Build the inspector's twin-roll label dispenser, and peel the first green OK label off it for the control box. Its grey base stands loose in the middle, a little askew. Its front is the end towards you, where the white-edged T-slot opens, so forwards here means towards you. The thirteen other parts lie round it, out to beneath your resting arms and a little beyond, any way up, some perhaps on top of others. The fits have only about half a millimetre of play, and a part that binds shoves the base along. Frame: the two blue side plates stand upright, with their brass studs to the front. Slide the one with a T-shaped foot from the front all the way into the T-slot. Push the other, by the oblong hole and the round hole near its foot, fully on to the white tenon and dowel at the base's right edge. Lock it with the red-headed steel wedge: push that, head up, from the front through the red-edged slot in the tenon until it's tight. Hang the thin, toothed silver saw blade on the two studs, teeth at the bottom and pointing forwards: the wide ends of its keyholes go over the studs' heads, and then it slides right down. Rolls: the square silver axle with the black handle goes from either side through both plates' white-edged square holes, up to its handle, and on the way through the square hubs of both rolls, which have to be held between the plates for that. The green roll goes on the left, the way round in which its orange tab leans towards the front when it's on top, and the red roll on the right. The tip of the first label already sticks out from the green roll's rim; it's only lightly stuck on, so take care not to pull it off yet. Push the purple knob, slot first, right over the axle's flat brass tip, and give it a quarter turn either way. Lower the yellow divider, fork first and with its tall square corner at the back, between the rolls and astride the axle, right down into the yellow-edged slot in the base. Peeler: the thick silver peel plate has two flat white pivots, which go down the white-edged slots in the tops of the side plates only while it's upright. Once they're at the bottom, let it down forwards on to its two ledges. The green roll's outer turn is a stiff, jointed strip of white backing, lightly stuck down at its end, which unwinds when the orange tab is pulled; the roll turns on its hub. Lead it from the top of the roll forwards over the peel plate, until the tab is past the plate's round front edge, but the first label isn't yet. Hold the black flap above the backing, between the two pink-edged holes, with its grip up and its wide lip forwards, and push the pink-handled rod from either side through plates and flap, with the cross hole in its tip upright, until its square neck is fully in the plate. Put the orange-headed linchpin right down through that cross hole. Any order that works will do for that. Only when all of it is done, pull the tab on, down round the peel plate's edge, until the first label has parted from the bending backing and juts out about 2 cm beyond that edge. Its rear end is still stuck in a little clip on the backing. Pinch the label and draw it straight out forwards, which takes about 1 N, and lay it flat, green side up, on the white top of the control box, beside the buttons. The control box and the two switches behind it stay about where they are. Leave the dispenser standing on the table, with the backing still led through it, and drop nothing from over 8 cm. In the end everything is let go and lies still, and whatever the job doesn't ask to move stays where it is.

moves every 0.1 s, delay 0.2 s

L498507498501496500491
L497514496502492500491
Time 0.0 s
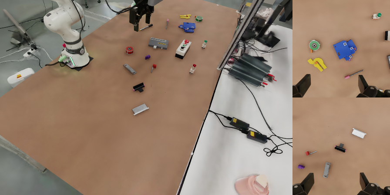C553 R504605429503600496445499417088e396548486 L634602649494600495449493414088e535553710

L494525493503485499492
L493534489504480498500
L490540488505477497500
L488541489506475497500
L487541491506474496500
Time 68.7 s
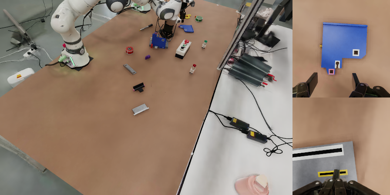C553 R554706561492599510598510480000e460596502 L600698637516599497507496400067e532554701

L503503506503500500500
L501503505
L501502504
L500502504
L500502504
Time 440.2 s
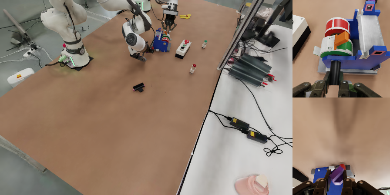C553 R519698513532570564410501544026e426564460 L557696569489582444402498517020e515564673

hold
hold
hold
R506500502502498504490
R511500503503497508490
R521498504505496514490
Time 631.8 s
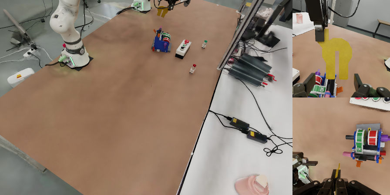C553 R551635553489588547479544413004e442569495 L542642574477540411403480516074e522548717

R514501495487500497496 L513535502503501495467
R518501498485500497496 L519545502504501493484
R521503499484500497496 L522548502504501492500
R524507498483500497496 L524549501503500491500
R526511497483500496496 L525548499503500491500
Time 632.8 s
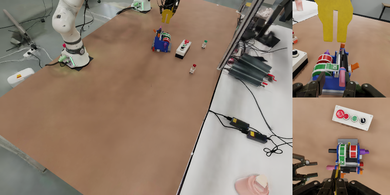C553 R561638547497599513484512402004e449577503 L550669576479552417402489518040e512552695

R513532500492500498496 L519524497500499493500
R512529500493501497496 L517521498499499494500
R511525501495501497496 L515518498499499494500
R510522501496501497496 L514515498498499495500
R508519501496500497496 L512511498498499495500
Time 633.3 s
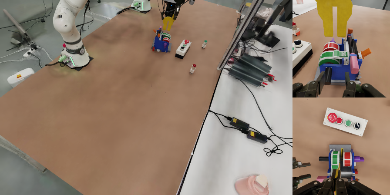C553 R564650547497600504485503401004e452583506 L555680576482556419402494518040e509557684

R506517501496500497496 L511508498498500496500
R505514501497500498496 L510505497498500496500
R503514502497501498496 L510504497497499497500
R503514501498501498496 L510504498497499497500
R503515501498501498496 L510505499497499496500
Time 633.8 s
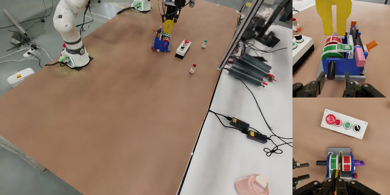C553 R566654546498600501485501401004e453584507 L557685576482558420402496518040e507559680

R503514501498501498496 L509503499498499496500
R503511501 L508501498497499497500
R503509501 L507498497497499497500
R503507501 L507497498497499498500
R502506502 L507496498497499498500
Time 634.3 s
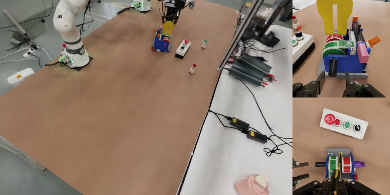C553 R566656546498600501485501401004e453585507 L558688577483558421402497519040e507561678

R502506502 L507496498497499498500
R502506502 L505496499497499498500
R501505501 L503497499
R500503500
hold
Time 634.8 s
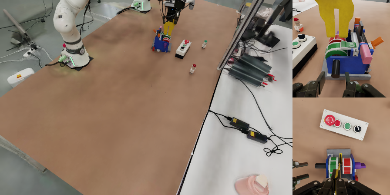C553 R566658547500600500484500401004e453585508 L560687576485557419402499518040e507561677

hold
R499498499
R499498499
R499498500
R499498500
R499498500
R499498500
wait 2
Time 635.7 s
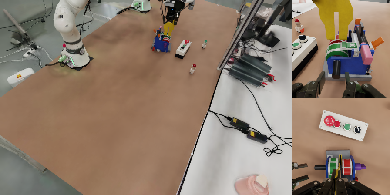C553 R567658547500600499484499401004e453585508 L560687576485557419402499518040e507561677

hold
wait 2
R498504499
R498508499
R498510499501499500496
R499511499
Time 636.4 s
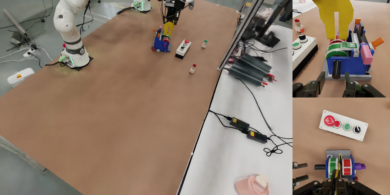C553 R566659547500600499484499401004e453584508 L560687576485557419402499518040e507561677

R500510499
R500509499
R501508499
R501507499
R502506499
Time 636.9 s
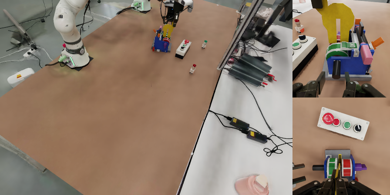C553 R565663547499600499484499401004e453584508 L560687576485557419402499518040e507561677

R502506499
R502505499
R502504500
R502504500
R503503500
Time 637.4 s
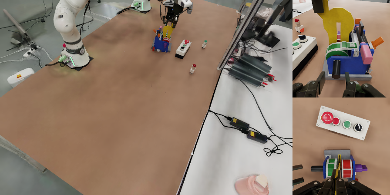C553 R565665546499600499484499401004e453584508 L560687576485557419402499518040e507561677

R503502500
R503501500
R503500500
R503500500
R502500500
R501501500
